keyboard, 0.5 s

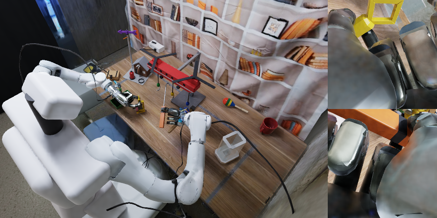R -6 947 707, -93 18 33, -27 -93 -25, 14, tips -39 -150 239, -39 -172 240, -18 -139 143, 9 -133 147, 29 -139 138. L -162 1058 870, 96 18 23, 24 0 -97, 14, tips -11 162 229, -13 184 229, 1 151 133, 23 148 131, 42 154 122. Camera 1185, 0 80 60, 100 0 0

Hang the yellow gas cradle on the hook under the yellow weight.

R> d7 r2 s2 x14 L> d9 r2 s7 k1 q1 x14
